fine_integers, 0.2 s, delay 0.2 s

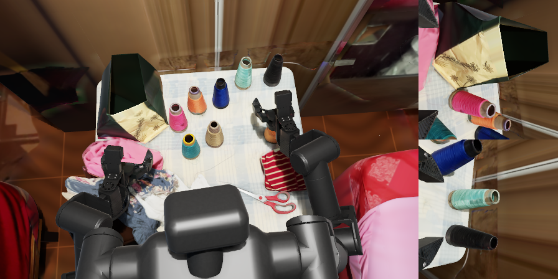R 518 -251 201, 81 9 -58, 11 -99 0, 79. L 363 223 230, 78 -12 -62, -16 -99 0, 108. Camera 27 -20 1331, 30 -1 -95, -7 -100 -1
51788,-25051,20094,-27450,-1475,-14056,7914,36287,22266,23003,27573,-2178,13362,10800

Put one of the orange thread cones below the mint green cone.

42558,-28934,21218,-27860,-473,-14194,8026,36287,22265,23003,27573,-2179,13362,10800
